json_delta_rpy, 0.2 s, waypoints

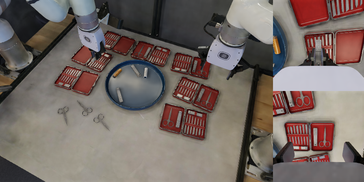R 177 -286 128, 1 0 -100, -9 -100 0, 89. L 132 200 59, 1 0 -100, 16 99 0, 13. Camera -358 -215 703, 50 23 -83, 40 -91 -1

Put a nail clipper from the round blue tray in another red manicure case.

{"right": {"position": {"x": -0.1, "y": 0.0, "z": -0.1}, "rotation": {"roll": -0.1, "pitch": 0.1, "yaw": 0.0}}, "left": {"position": {"x": 15.5, "y": 51.6, "z": -14.1}, "rotation": {"roll": 0.0, "pitch": 0.0, "yaw": 5.1}, "grip": 0.00}}
